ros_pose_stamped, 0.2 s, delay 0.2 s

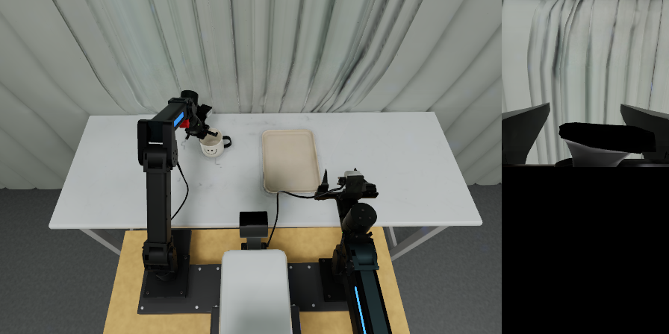R 249 -251 254, 100 2 -6, -2 100 1, 84. L 530 216 67, 28 -13 -95, 41 91 0, 5. Camera -188 -3 1000, 52 2 -85, 1 -100 -1
right_pose: {position: {x: 0.2494, y: -0.2506, z: 0.2539}, orientation: {x: -0.006, y: 0.726, z: 0.010, w: 0.687}}
right_gripper: {position: 0.0840}
left_pose: {position: {x: 0.5301, y: 0.2165, z: 0.0668}, orientation: {x: 0.208, y: 0.966, z: -0.034, w: 0.152}}
left_gripper: {position: 0.0051}

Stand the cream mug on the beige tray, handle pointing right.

left_pose: {position: {x: 0.5241, y: 0.2000, z: 0.1027}, orientation: {x: 0.213, y: 0.965, z: -0.036, w: 0.147}}
left_gripper: {position: 0.0000}
